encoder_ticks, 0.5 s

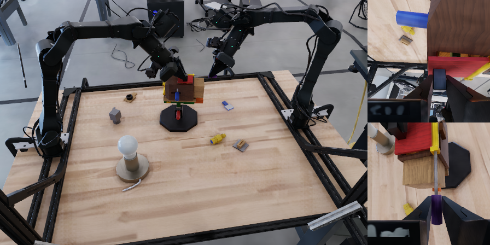R joints -37 90 76 -54 -33 -15, 136 -132 199, -23 59 -78, 91 -15 -39, 11. L joints 21 108 99 -43 24 -161, 107 -24 220, -19 -67 -72, 98 -16 -10, 14. Camera -659 95 726, 72 -11 -69, -15 -99 0
1632,3068,2910,1430,1670,1880,11,2288,3276,3171,1564,2325,219,14

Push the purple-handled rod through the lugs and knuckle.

1643,3097,2936,1444,1667,1897,0,2288,3276,3171,1564,2325,219,0
